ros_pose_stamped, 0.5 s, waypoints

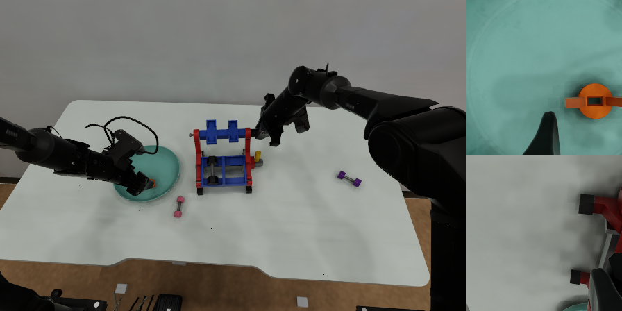R 464 -58 139, 16 39 -91, -97 -10 -22, 20. L 340 267 71, 36 -25 -90, -56 -83 0, 74. Camera 10 -9 658, 58 3 -82, 6 -100 0
right_pose: {position: {x: 0.4639, y: -0.0576, z: 0.1390}, orientation: {x: -0.737, y: 0.641, z: 0.067, w: 0.204}}
right_gripper: {position: 0.0199}
left_pose: {position: {x: 0.3401, y: 0.2671, z: 0.0707}, orientation: {x: 0.932, y: -0.284, z: 0.215, w: 0.068}}
left_gripper: {position: 0.0736}

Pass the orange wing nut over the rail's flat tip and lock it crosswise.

right_pose: {position: {x: 0.4620, y: -0.0558, z: 0.1390}, orientation: {x: -0.737, y: 0.641, z: 0.069, w: 0.203}}
right_gripper: {position: 0.0000}
left_pose: {position: {x: 0.3552, y: 0.2579, z: 0.0349}, orientation: {x: 0.932, y: -0.282, z: 0.218, w: 0.067}}
left_gripper: {position: 0.0739}
